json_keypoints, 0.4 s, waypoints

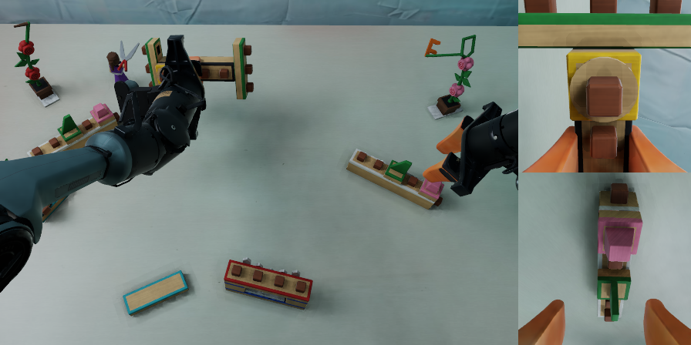R 334 -311 111, 21 36 -91, -86 51 1, 52. L 486 83 144, 89 -12 -43, 44 6 90, 31. Camera -11 -3 706, 48 -3 -88, -2 -100 2
{"right": {"points": [308.7, -354.7, 219.5, 365.1, -329.9, 110.3, 303.1, -292.7, 110.7]}, "left": {"points": [378.6, 97.3, 196.5, 497.2, 84.7, 167.5, 474.5, 81.9, 121.5]}}

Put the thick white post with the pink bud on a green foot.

{"right": {"points": [357.4, -255.5, 206.2, 405.2, -247.6, 90.5, 343.1, -208.9, 90.6]}, "left": {"points": [378.7, 97.2, 196.4, 490.3, 83.9, 153.3, 481.5, 82.8, 135.4]}}
